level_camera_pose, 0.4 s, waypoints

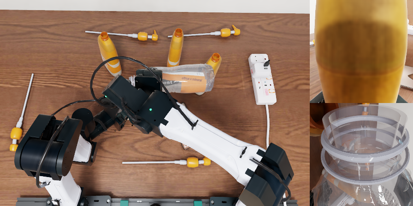R 7 670 326, 14 62 77, -2 -78 63, 69. L -65 807 316, 74 14 66, 67 -1 -75, 38. Camera 916, 2 93 36, 100 -2 0
R502668332514562577498422563069 L484702329574514566567499425038

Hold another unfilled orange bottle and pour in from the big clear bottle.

R503667333519559578493421561029 L484701329573513567567498426000
